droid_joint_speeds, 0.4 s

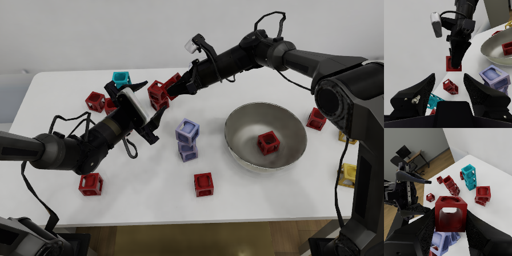R joints 25 119 -89 66 59 -71, 370 55 196, -1 86 -51, 87 -24 -44, 45. L joints -28 86 -20 6 -53 34, 322 105 211, 82 -54 -17, -52 -59 -62, 67. Camera -123 0 695, 59 2 -81, 1 -100 -2

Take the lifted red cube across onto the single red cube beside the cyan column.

[0.03, 0.08, -0.04, 0.13, -0.03, 0.00, 0.80, 0.00, 0.00, 0.00, -0.01, 0.00, 0.00, 0.32]
